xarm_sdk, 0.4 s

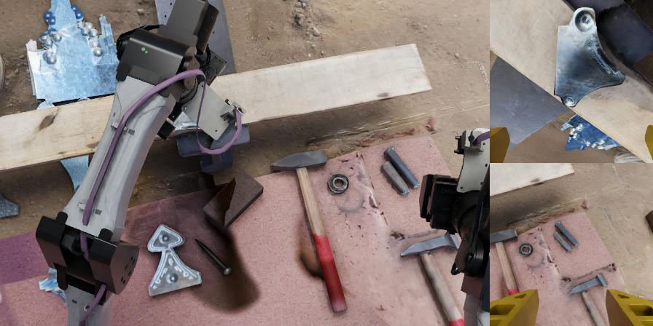R 307 -270 296, 58 -5 -81, -2 -100 5, 47. L 444 129 210, 27 4 -96, -83 52 -21, 94. Camera 63 -9 1063, 31 3 -95, 11 -99 0
right.set_servo_cartesian([307.1, -270.4, 295.8, 176.6, -35.3, 1.1])
right.set_gripper_position(426)
left.set_servo_cartesian([443.9, 129.4, 209.5, -167.8, 10.2, -119.9])
left.set_gripper_position(850)

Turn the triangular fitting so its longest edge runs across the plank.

right.set_servo_cartesian([274.6, -276.3, 298.7, 179.5, -29.3, 0.2])
right.set_gripper_position(434)
left.set_servo_cartesian([442.7, 126.3, 185.1, -175.3, 10.1, -131.0])
